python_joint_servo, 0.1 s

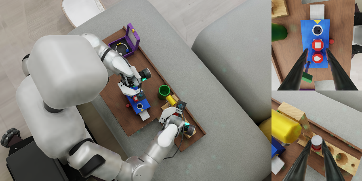R joints -42 -41 33 10 49 14 45, 368 -171 137, 58 40 -70, 57 -82 0, 19. L joints -76 18 -82 9 -65 -24 62, 260 -22 131, -2 -34 -94, -100 5 0, 37. Camera 101 -280 1145, 16 26 -95, 85 -53 0
right.servo_j([-0.734, -0.709, 0.581, 0.179, 0.856, 0.239, 0.788])
right.gripper.move(0.019)
left.servo_j([-1.326, 0.318, -1.438, 0.161, -1.130, -0.426, 1.082])
left.gripper.move(0.037)

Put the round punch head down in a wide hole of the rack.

right.servo_j([-0.730, -0.707, 0.581, 0.180, 0.854, 0.240, 0.787])
right.gripper.move(0.000)
